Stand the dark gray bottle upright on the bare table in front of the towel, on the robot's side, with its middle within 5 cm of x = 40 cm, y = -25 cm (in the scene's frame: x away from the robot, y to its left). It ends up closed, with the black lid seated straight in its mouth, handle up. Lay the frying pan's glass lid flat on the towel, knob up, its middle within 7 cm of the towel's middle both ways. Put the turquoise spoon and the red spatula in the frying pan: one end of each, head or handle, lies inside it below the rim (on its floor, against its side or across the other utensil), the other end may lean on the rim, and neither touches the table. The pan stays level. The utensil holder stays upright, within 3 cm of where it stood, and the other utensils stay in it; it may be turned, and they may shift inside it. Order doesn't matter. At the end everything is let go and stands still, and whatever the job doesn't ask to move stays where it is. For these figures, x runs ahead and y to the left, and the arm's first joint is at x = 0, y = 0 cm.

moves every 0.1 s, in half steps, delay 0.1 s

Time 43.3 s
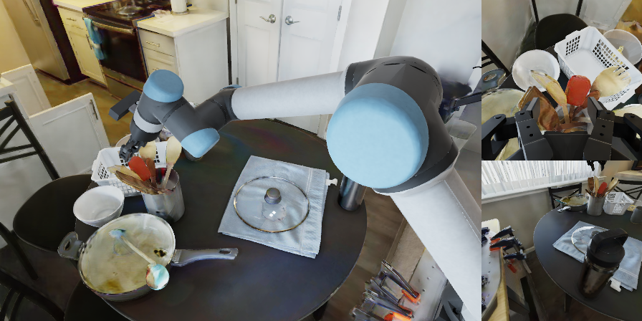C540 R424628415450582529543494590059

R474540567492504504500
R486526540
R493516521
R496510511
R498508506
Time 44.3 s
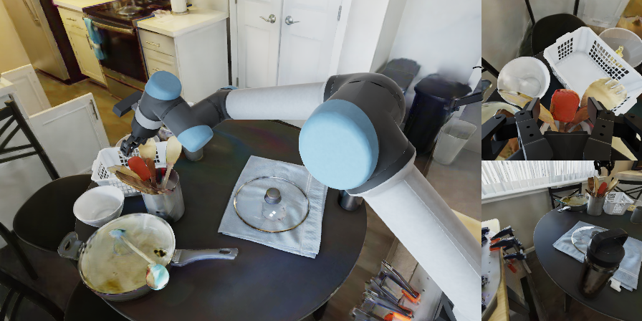C540 R420635426449582526545499589059

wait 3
R487520506
R476540515501504498500
R467556520
R462564523
R463562521
R466556518
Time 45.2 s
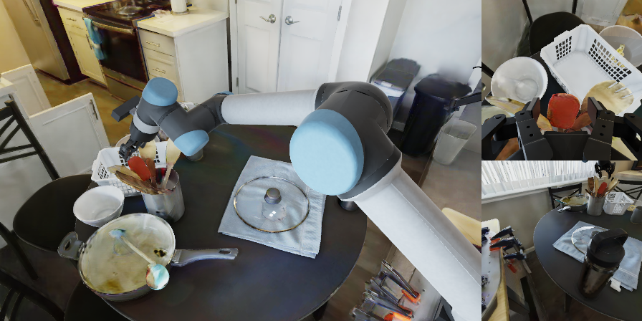C540 R417640429450582527546499589059

R469550515
R470548513
R480544508
R489542502
R499536497
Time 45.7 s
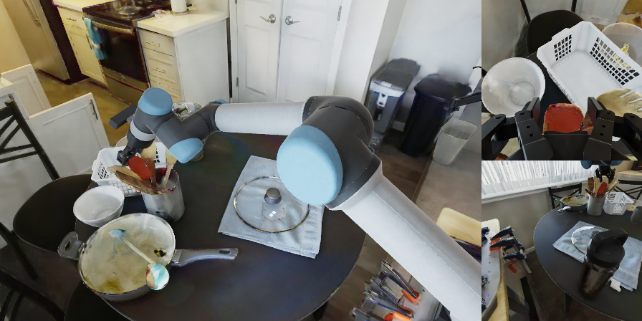C540 R413648431450582527547499588059

R505530493
R507526492
R507522492
R506516494
R504510495
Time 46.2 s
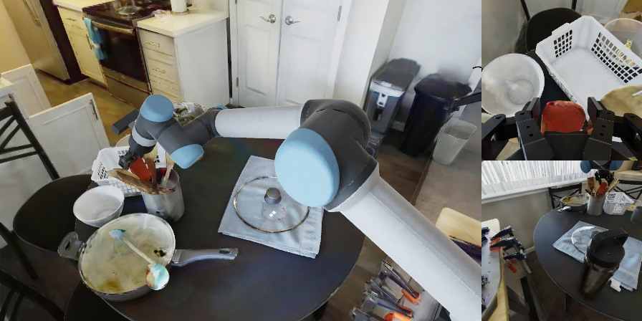C540 R413653431450582527547499588059

R501504496
hold
hold
hold
R501498498500500500460
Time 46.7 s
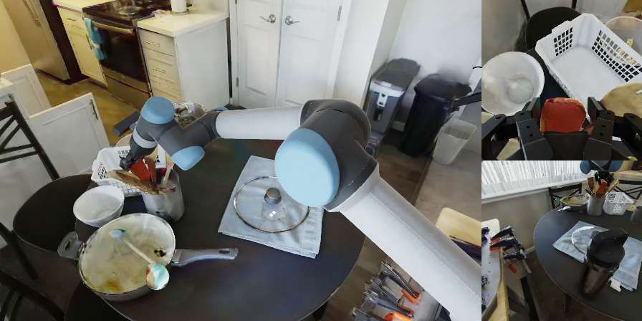C540 R413653431450582527547499588059

R501498498500500500460
R501496498500500500460
R501494498
R500492500500500500460
R500492500499500502460
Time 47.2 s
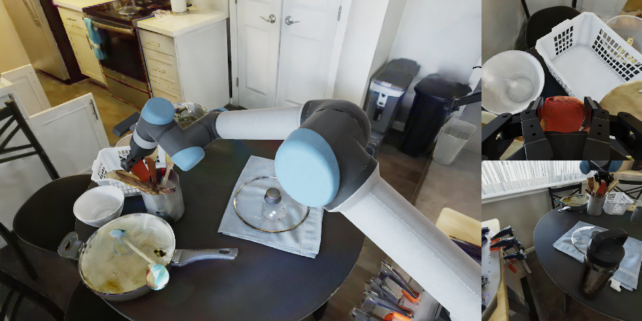C540 R413654430451583527547499588050

R500494500499500502460
R500496500
hold
hold
hold
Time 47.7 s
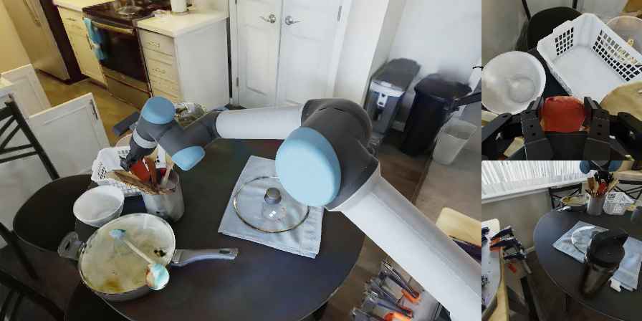C540 R413653430450582527546499589050

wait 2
R493478508502500501490
R486456514503500503490
R480432520504500506490
R475416523504500506490
R474400525506500508490
R474390525507500511490
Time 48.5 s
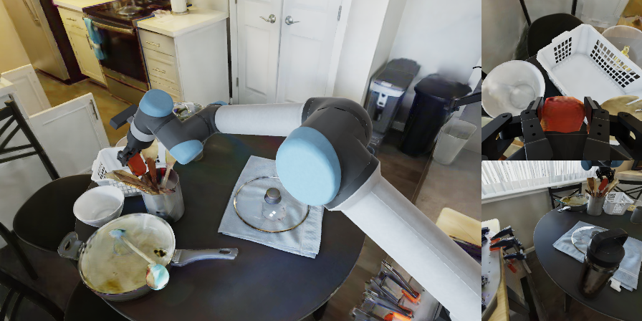C540 R411645432448581528547499588050

R479378522509500516490
R483370519510500519490
R491362514513500524490
R499354510514500526490
R509346503516500527490
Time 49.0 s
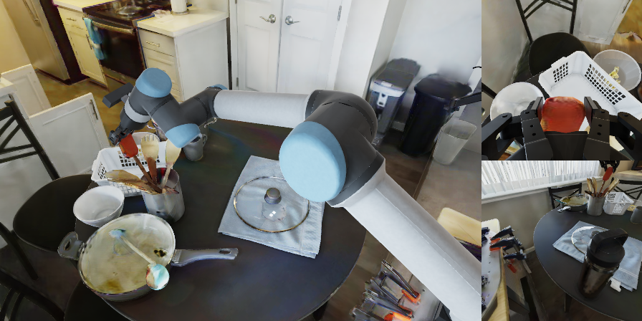C540 R408629435442575532547499588050

R520342497516498527490
R527336484515498524490
R528330474511498523490
R514324454505494510490
R499318438499490497490
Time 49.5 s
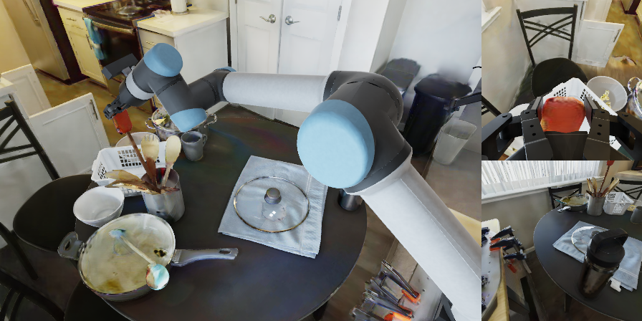C540 R411605434432564537546499589050

R483318417493484485490
R470320400489480477490
R458348362492458476490
R451378326492440480490
R452428294496418486490
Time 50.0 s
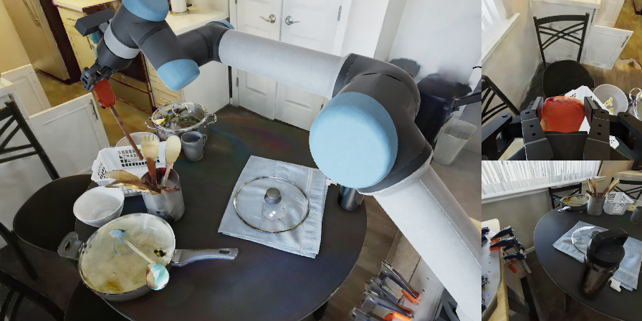C540 R408578422433569528538499593050

R453468273498404493490
R462500261499394496490
R470514256500388500490
R479534255504384499490
R486552257509382499490
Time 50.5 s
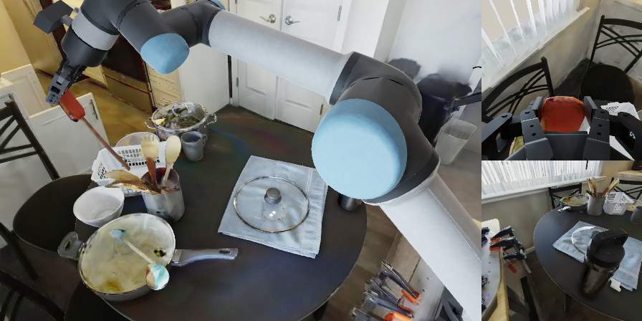C540 R402572390431573494489499599050

R493582268517382495490
R499608281522384493490
R503644306529390489490
R508672327536394487490
R519694350541400487490
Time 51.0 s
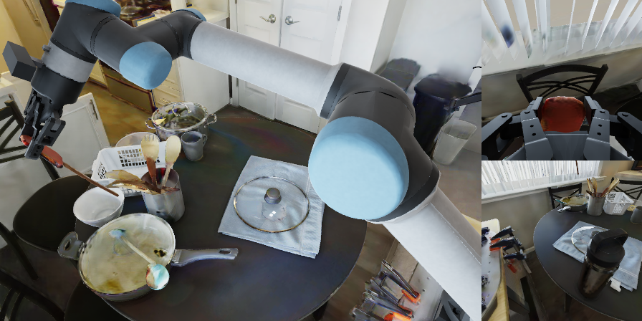C540 R401586354450578462431491572050

R528710368545404486490
R541720385547406487490
R551728399548408485490
R562734416548408485490
R570736429548408485490
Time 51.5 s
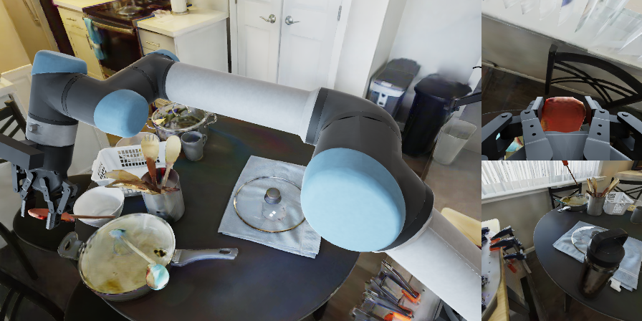C540 R405613337471588463407483532050

R578738447548408485490
R585740462548408485490
R591738482548410485490
R594738497548410485490
R581720512545424488490
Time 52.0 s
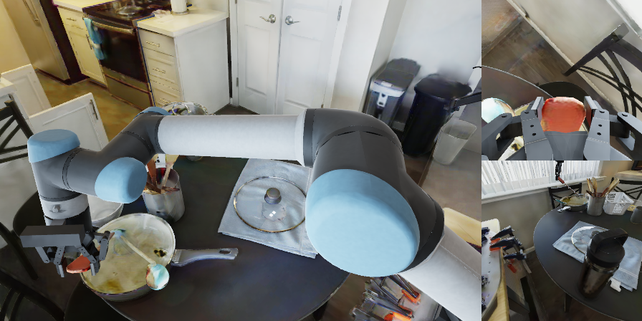C540 R416647330492597478402488482050

R565702521541438491490
R541668521535458498490
R524640521527476501490
R512608515520486503490
R507582511516494503490
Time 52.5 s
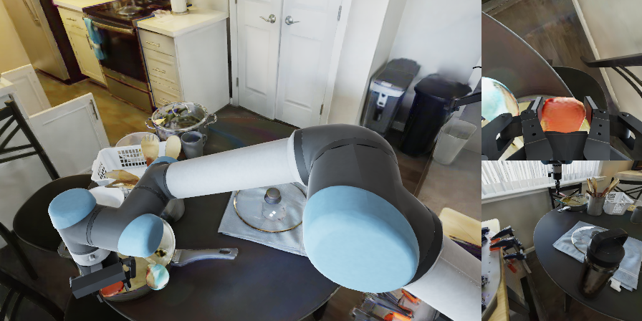C540 R425675334498600498412497453050

R504562508510496501490
R503548503508498501490
R502534501
R503526499
R503520497
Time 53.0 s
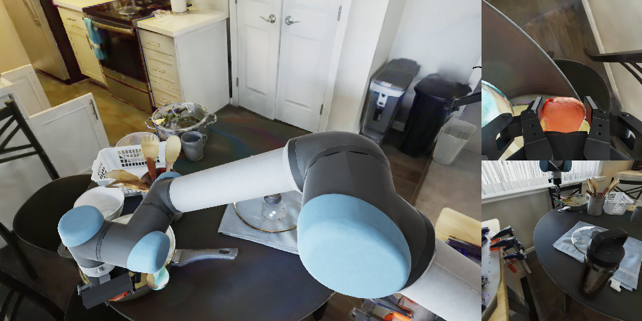C540 R425681335496600503412498452050

R503518497
R504516495
R503514497
R503510497
R503506499
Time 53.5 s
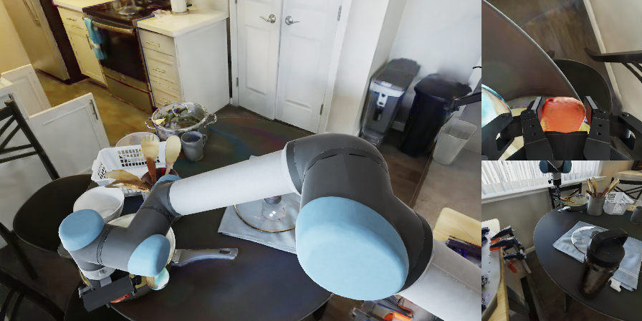C540 R425683335497600503412499452050

hold
hold
hold
hold
R500496500500500500516
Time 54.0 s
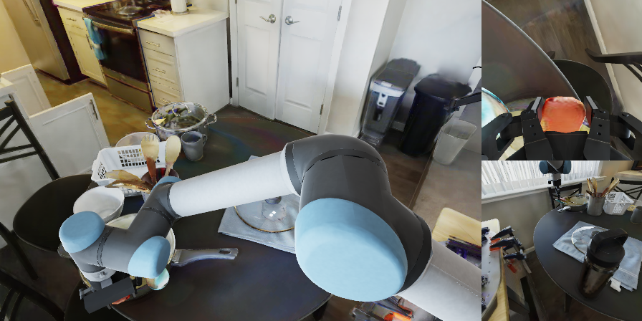C540 R425684335497600503413499452050

R500496500500500500516
R500472500500500500516
R500446500500500500516
R500406500500500500516
R502372501
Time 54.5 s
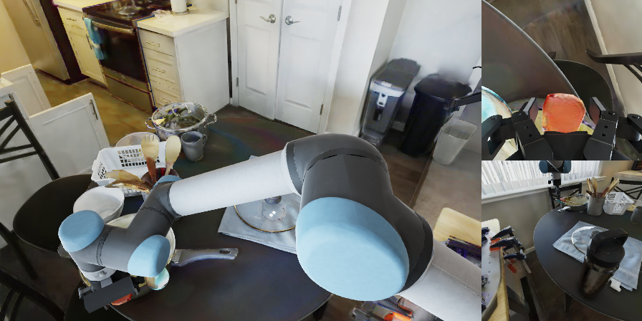C540 R426682334498600503413500452065

R517360500
R532358499
R535384498
R537410498
R525438500
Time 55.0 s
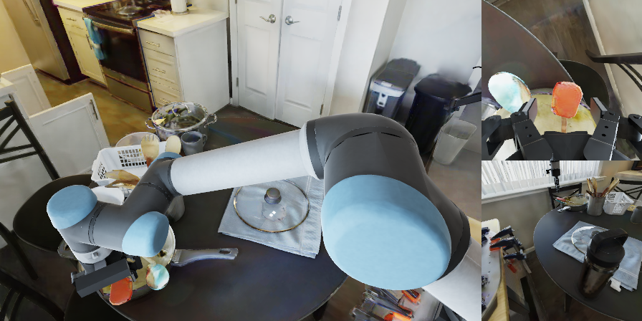C540 R429665334498600503413500451066

R516460502
R508474501
R504482501
R499486502
R499488502
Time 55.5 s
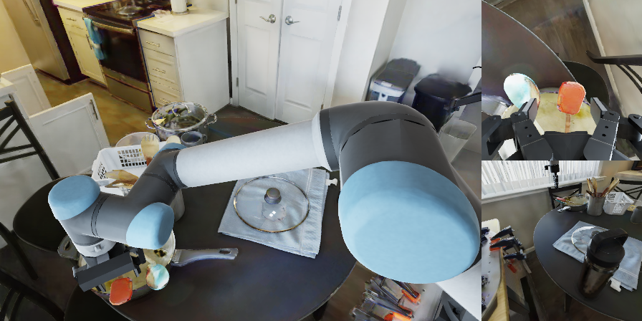C540 R431659334498600503413500451066

R499490502
R499492502
R499496502
hold
hold
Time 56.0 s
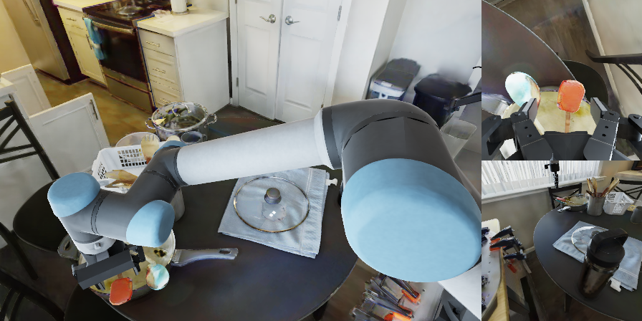C540 R431658334497600503413499452066

hold
hold
hold
hold
hold
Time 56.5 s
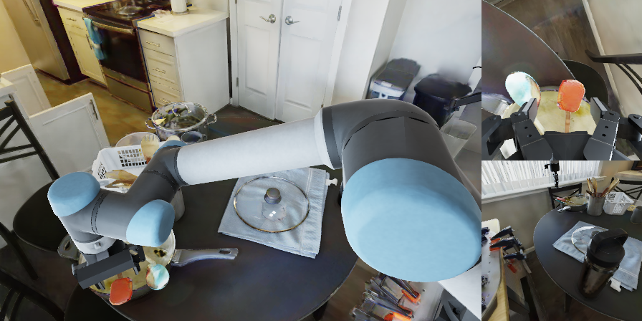C540 R431658334497600503413499452066

hold
hold
hold
hold
hold
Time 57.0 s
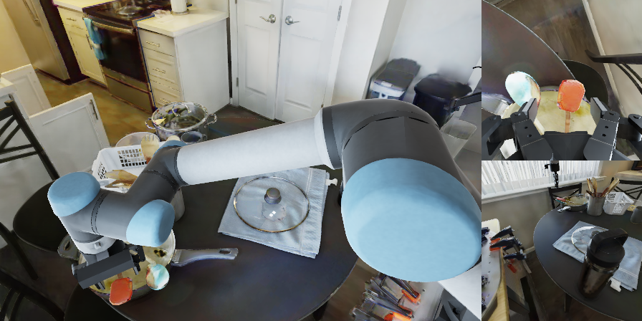C540 R431658334497600503413499452066

hold
hold
hold
hold
hold
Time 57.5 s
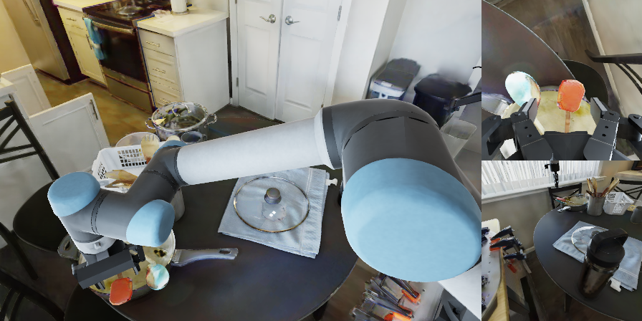C540 R431658334497600503413499452066

done
